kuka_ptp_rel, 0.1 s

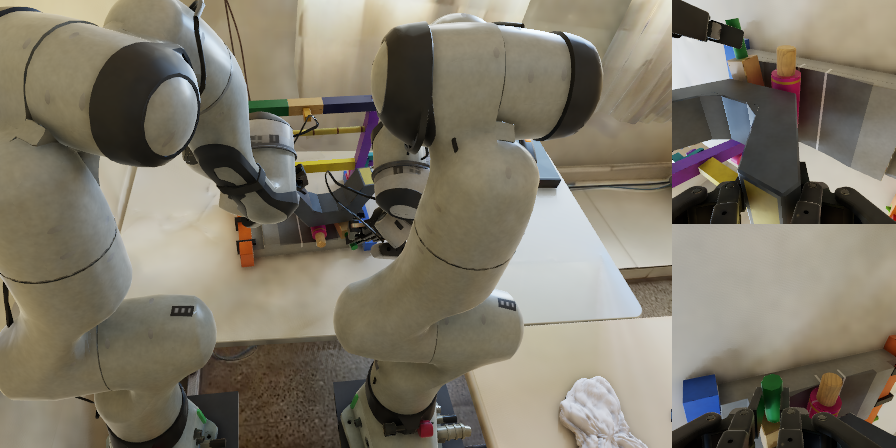R joints -8 0 2 -160 89 151 84, 390 -189 71, 33 46 -82, -19 89 42, 17. L joints 5 3 -38 -142 -116 171 -110, 466 -55 154, 43 -47 -77, -7 83 -55, 40. Camera -317 -1 922, 66 -13 -74, -12 -99 7

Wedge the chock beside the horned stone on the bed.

R: PTP_REL {A1 -0.07, A2 0.09, A3 -0.07, A4 0.10, A5 0.03, A6 -0.20, A7 -0.11}
R: GRIP(0.5)
L: PTP_REL {A1 0.03, A2 -0.03, A3 0.02, A4 -0.04, A5 0.07, A6 -0.05, A7 -0.05}
L: GRIP(0.6)
